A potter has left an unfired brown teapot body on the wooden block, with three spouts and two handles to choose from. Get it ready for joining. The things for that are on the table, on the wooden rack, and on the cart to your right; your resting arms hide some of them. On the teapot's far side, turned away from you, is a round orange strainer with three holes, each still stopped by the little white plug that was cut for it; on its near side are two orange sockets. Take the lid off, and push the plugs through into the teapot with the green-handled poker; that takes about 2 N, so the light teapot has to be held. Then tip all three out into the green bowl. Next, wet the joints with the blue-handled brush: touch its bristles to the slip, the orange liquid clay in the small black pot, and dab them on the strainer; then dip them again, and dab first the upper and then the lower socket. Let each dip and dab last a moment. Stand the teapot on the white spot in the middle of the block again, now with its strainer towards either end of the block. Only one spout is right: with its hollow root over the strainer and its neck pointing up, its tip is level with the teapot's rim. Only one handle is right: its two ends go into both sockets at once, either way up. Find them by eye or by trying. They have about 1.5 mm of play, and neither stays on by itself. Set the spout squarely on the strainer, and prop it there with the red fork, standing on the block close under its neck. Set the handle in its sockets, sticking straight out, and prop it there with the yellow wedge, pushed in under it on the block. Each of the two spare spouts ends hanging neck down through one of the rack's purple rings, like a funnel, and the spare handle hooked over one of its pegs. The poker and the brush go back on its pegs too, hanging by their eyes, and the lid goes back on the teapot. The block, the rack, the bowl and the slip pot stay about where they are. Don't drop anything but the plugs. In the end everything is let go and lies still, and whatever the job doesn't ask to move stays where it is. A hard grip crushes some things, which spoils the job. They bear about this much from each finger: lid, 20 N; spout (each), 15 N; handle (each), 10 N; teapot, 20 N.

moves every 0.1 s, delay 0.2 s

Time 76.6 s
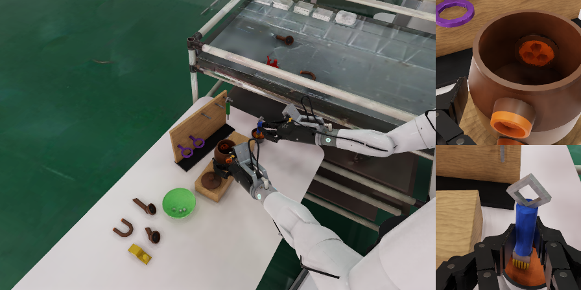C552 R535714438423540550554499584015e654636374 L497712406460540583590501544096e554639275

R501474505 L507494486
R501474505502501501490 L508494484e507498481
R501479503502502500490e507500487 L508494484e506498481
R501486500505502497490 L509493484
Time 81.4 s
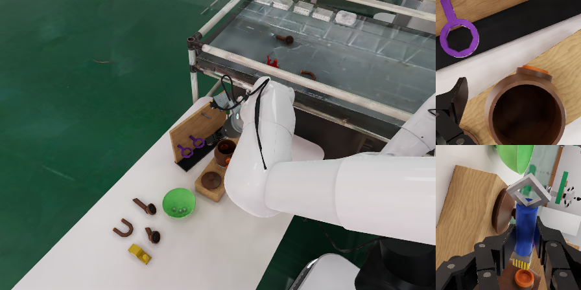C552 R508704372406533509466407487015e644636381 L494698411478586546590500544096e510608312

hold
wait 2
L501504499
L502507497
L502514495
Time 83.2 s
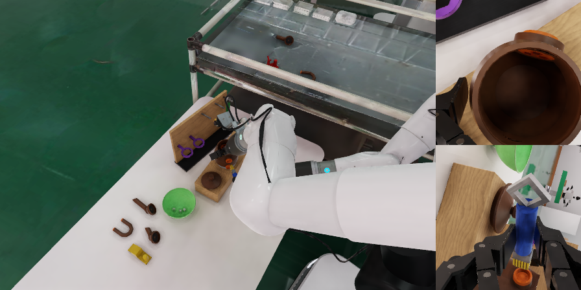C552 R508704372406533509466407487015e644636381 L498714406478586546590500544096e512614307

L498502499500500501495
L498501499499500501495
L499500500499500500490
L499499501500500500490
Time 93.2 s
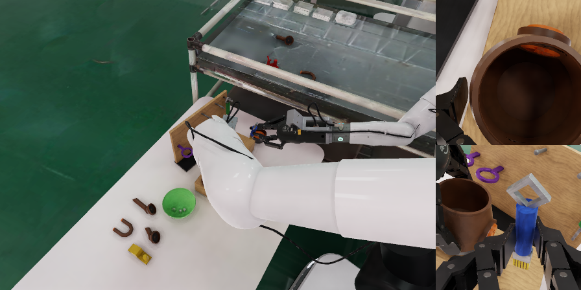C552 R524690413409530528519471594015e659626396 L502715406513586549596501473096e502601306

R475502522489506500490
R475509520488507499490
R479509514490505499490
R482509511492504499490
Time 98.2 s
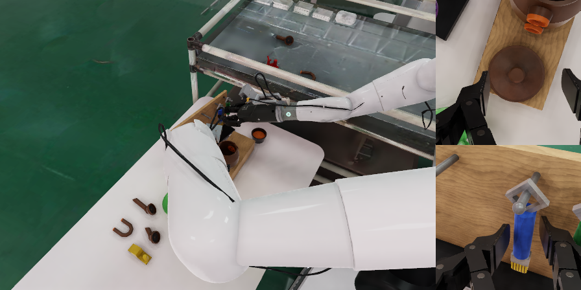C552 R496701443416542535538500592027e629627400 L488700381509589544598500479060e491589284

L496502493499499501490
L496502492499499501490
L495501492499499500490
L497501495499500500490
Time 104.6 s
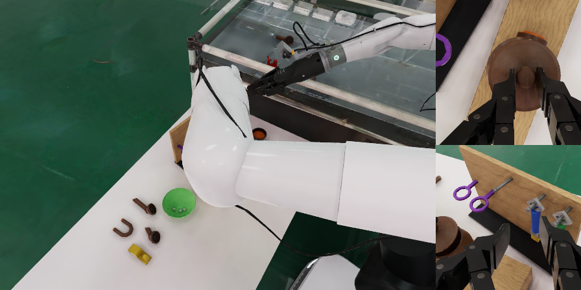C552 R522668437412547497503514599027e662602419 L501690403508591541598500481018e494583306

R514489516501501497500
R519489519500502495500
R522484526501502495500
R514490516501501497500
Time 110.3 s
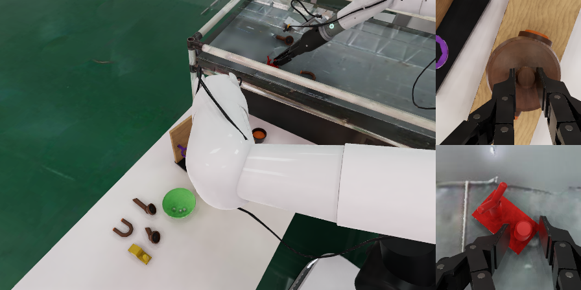C552 R554683495446577532550499587025e653587430 L501695403508591541598500480018e495586306

R500499500500499500490
R500499501500501500491
R501500501500501500494
R500500499500499499495
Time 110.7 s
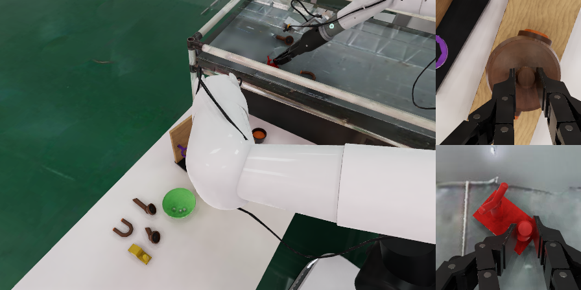C552 R554683496446577532550499586014e653587430 L501695403508591541598500480018e495586306

R501500500500500500495
R500500500500500500495
R500500500500500500505 L500500500501500500514
L500500500501500500513
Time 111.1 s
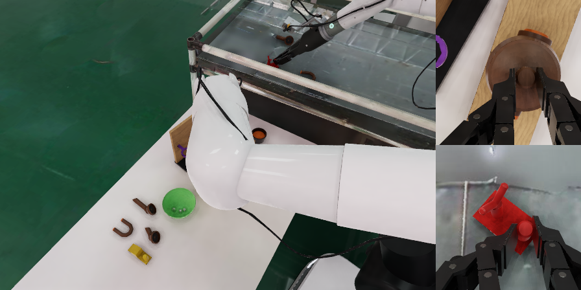C552 R554683496446578532550499587014e653586430 L501695403508591541598500480018e495586306

L501500500500500500509
hold
hold
hold
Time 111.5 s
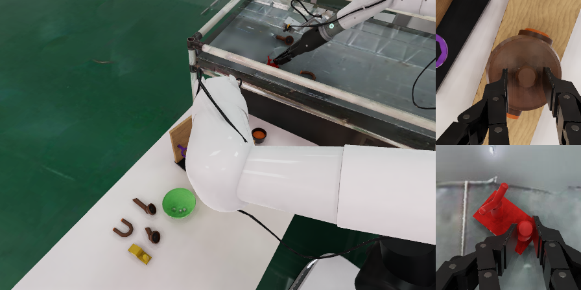C552 R554683496446578532550499587014e653586430 L500695403508591542598501480030e495586306

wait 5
R500496500 L499497498
R500491500 L499494497
R498482499 L499489495
R498475499502499501500 L499485493
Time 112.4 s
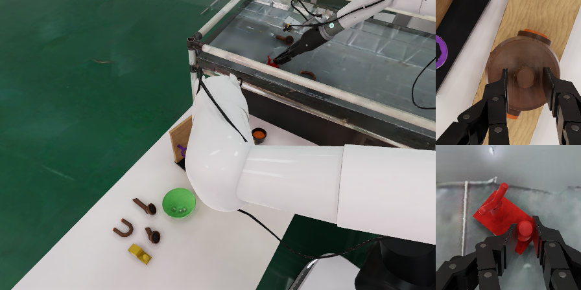C552 R554682495446578532550499586014e653586430 L501694403508591542598501480030e495586305

R493469496504496502500 L496486492501499499500
R491468494504495503500 L495490492501498499500
R493477496503497502500 L496495494
R492479493502496502500 L494499494500497500496
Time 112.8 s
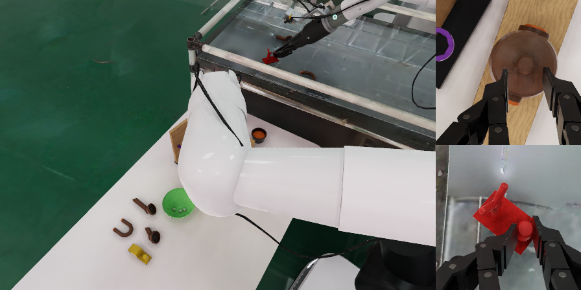C552 R552672494443576532548498588014e655582430 L499689400508590542598500481030e493583302

R488475488503493503500 L490502491501495500500
R485469486503493505500 L487504490501494500500
R484473482502492505500 L484507486501493500500
R483477479502490505500 L481508485501492500500
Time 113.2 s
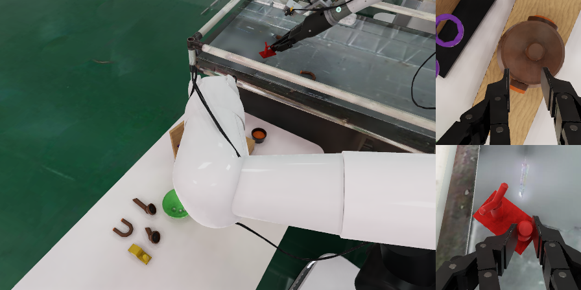C552 R547662490438572530541497591014e658580430 L496689397506590543599500486027e492583298

R481478476501490505500 L478509482501490500500
R489487486500495503500 L487505490501494500500
R489495482500494502500 L486507488501494499500
R485498473500490503500 L480509485501490499500
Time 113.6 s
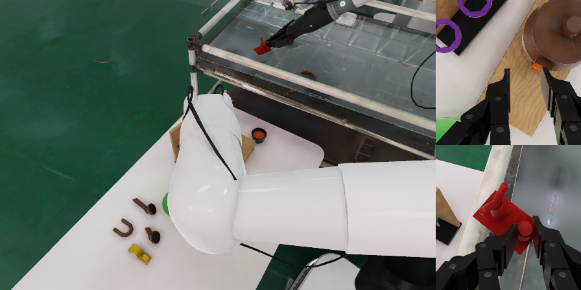C552 R540653482430567524529496596014e660579430 L488692391500589545600500499026e491585290

R482498466499489503500 L473512478501487499500
R490500480499495502500 L485507488501493499500
R490506480499495501500 L484507488501493499500
R487511474500493501500 L479508487501490499500
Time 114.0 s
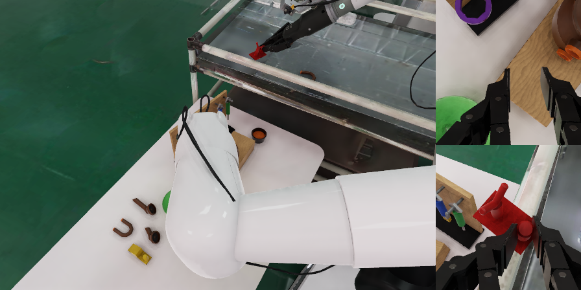C552 R534652472425565515517497598014e660580429 L480695384496589546599499512026e491586284

R485513467499492501500 L473512479501487499500
R490509478499495501500 L483507487501492500500
R491511480499495500500 L485507487501492500500
R489517477499494500500 L483508487501490499500
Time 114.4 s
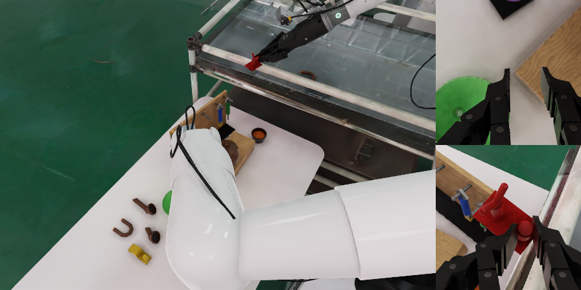C552 R530656462424564508508497600014e658583429 L471698378490588546597497525026e491588279

R488523471498494499500e489518498 L477511480501488500500
R493516480498496499500 L484506488501492500500
R494517482499496499500 L487507488500493500500
R493523480498495499500 L483508486501490499500
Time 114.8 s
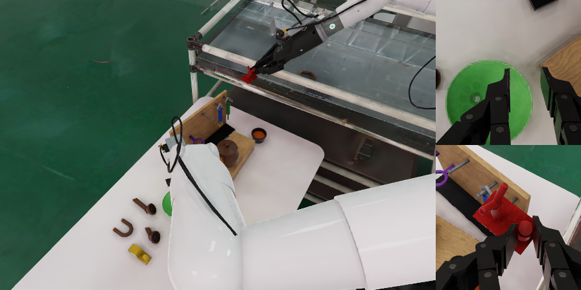C552 R525662453424565501500499600014e654587429 L464702372484588545592496539026e492590274

R491528474498494498500 L479511480500488500500
R494519482498497498500 L486507486500492500500
R495519483499497498500 L489506488500493500500
R495527483499496498500 L486507485500489500500
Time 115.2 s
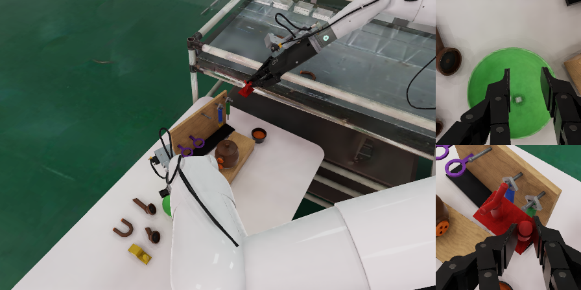C552 R522671446425566495494501600014e650592428 L457705366479588543586495551026e493592271

R494533477499495497500 L484509481500488500500
R496521483498498498500 L490506487500493500500
R496521485499498498500 L491506486499493500500
R496528487500498497500 L488507484499489499500
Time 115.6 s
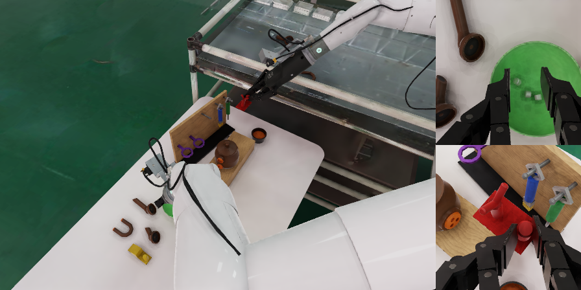C552 R520680439428568490489502599014e645597427 L452707359473588540578495563026e494594270

R496535481500497496500 L488509480499488499500
R497522487500498497500 L492506487499493500500
R497523489500499497500 L493506485499493500500
R497529490501499496500 L491506481499488499500
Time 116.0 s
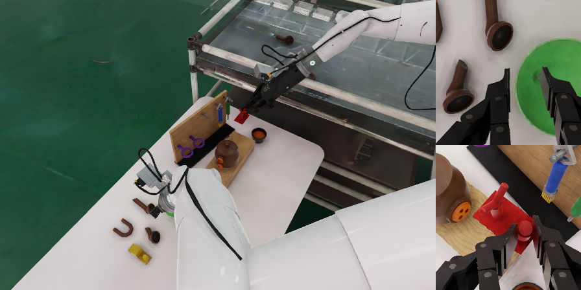C552 R519690434430571488486503599014e640600426 L448710353469588536568495573026e495595269

R497535486501499496500 L491508477498488499500
R497534487502500496500 L491508474498486499500
R499534489503501495500 L491509469498482498500
R499520493502500497500 L495506479498490499500
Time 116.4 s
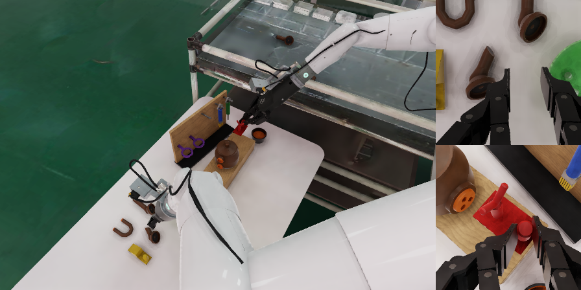C552 R518702429435575488486503599014e634604424 L443712344464589528555495584026e496596268

R499510496 L496504479498490499500
R499508500501501499500 L496505472498485498500
R500506498 L498505478498490498500
R499502498 L499504482498492498500
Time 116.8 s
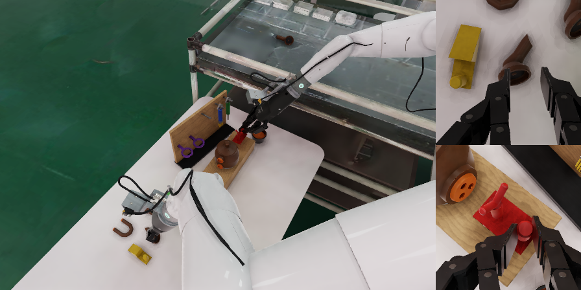C552 R518710427438578490487502599014e631607422 L441714333461590519537497593026e496598268

L499503481498490497500
L499503481498490497500
L500502489499493498500
L501502491499495499500
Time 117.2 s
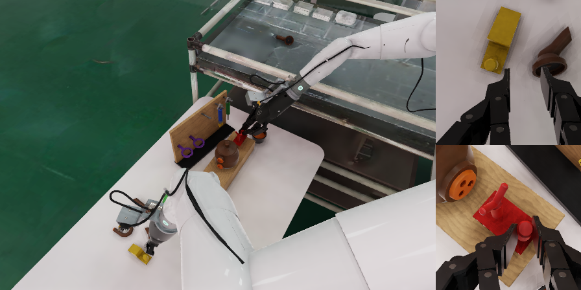C552 R518711427438578491487501599014e630607422 L440716324462592510523499597026e496598269

L500501492500495499500
L500501492500496499500
L500501491499496498500
L500502490499496498500
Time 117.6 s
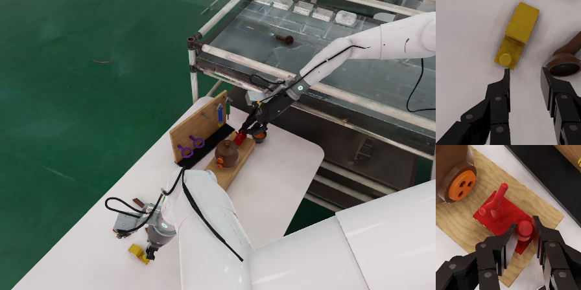C552 R517711427438578491487501599014e630607422 L440716320463593507516499599026e496598269

L500500496
L501501496500498499500
L501501493499497499500
L500500494499497499500
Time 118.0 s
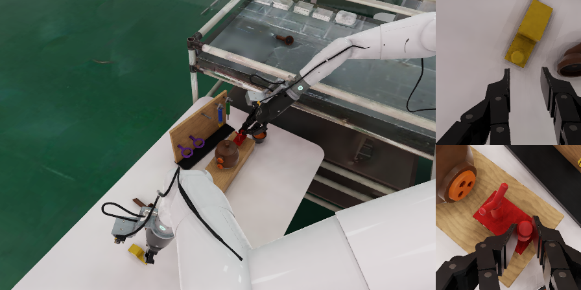C552 R517711427438578491487501599014e630607422 L440716317464593505512500599026e496597269

hold
L501501502
hold
hold
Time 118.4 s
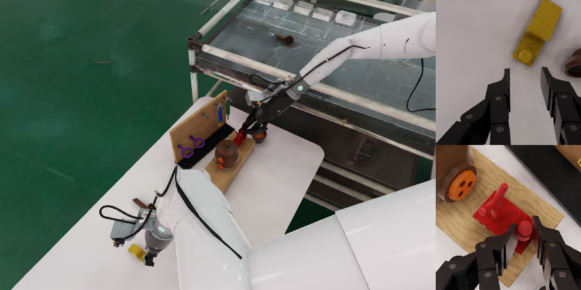C552 R517711427438578491487501599014e630607422 L440716315465594503509501600026e496597270

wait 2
R500502500 L499504501
R500504500 L498508501
R501508499 L497515502
R500509499 L496518502
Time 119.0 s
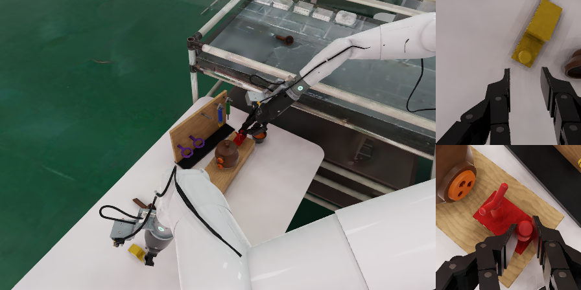C552 R517711427438578491487501599014e630607421 L439717315465594503509501600026e496598271

R500507499500499500500 L498513502
R500504500 L498511501
R501504499 L496511500
R501504498 L497510499
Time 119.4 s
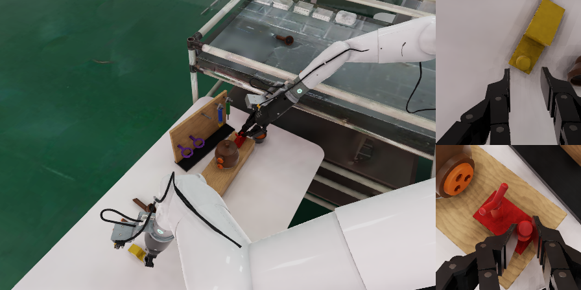C552 R517714427438578491486500599014e629609420 L438723316465594503509500600026e497600273

R501503499 L498509501
R500502500 L499508500
R501502499 L499507500
R501502498 L499508500
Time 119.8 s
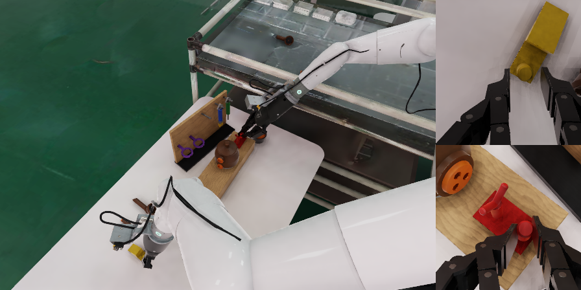C552 R517715427438578491486500599014e629610419 L437727316465594503509500600026e498602275

R501502499 L499507500
L500504500
hold
R501501499499500499514 L501501500500500500494
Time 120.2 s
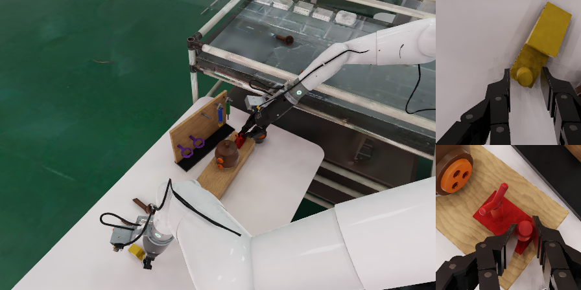C552 R517716427438578491486500599014e629610419 L436729316465594503509500600026e498603276

R501501499499500499512 L501501500500500500494
R501500499500500500508 L501501500500500500488
L500501500500500500488
L500500500500500500491
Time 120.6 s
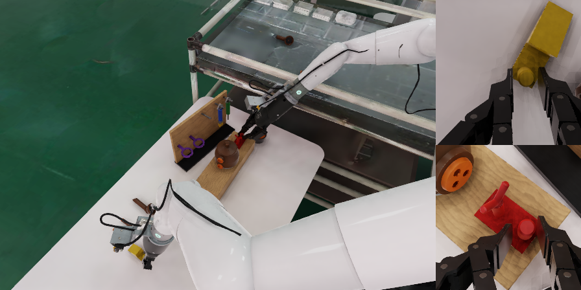C552 R517716427438578490486501599024e628610419 L436729316465594503509500600020e498603277

L500500500500500500495
hold
hold
L500500499500500500505
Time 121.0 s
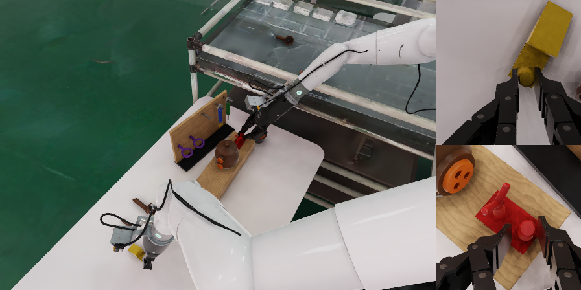C552 R518716427438578490486501599024e629610419 L436729316465594503509500600014e498603276

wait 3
R502497501 L500496500
R504494501 L500492500
R508489502 L499484500
R511485502 L498479500500501499500
R511487504 L498477501500505498500
R509491504 L498478503501507497500
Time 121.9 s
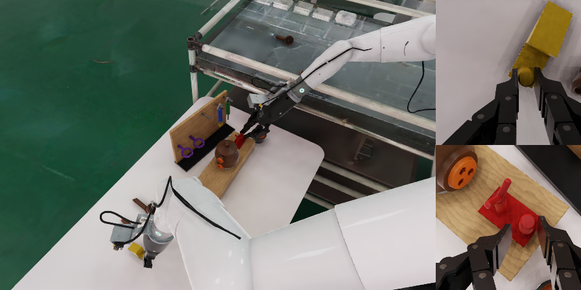C552 R520713427438578490486502599024e632608421 L437726316466594503510501600014e497601275

R504496502 L501476507502511496500
L504473510502513495500
L507473514502515495500
L510475518502516496500
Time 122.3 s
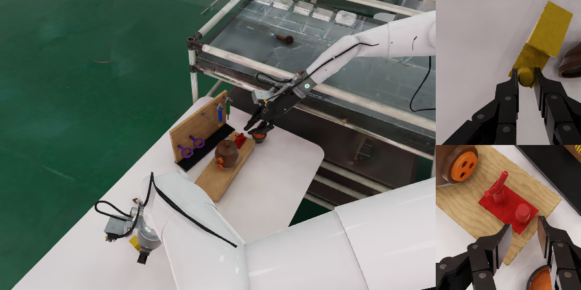C552 R523710428438578491486501599024e635606422 L438717318472596508524499597014e494595271

L513479519502516497500
L516481522503518498500
L518484524503518499500
L518487524502517499500
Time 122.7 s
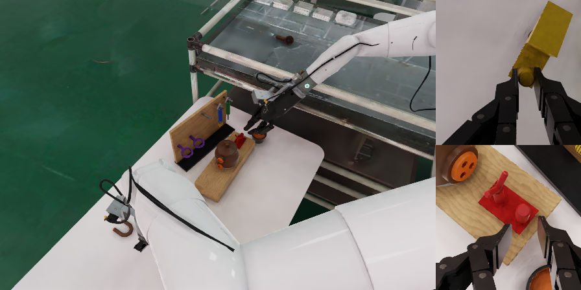C552 R523710428438578491486501599024e635606422 L443708326480597516548496587014e493590269

L520490526502518500500
L522491528503518500500
L524494529503519501500
L523496529502519502500
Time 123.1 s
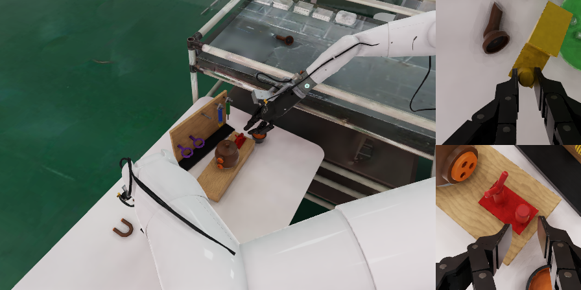C552 R523710428438578491486501599024e635606422 L451704336486596523570493571014e492588269

L525499530502519502500
L525500530502518502500
L515500519502511501500
L515502519501511501500
